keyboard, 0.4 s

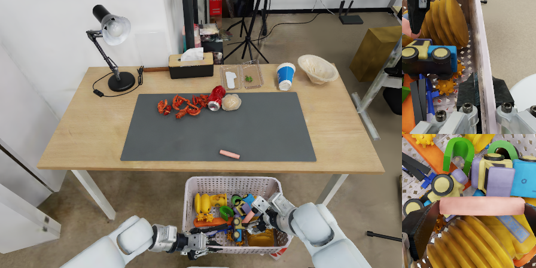R 130 880 320, -39 84 37, 69 0 72, 82. L 19 881 217, 82 57 2, -4 10 -99, 4. Camera 863, -4 78 62, 100 5 0

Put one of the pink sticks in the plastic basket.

R> a2 f9 s7 k1 q1 l1 x40 L> x4
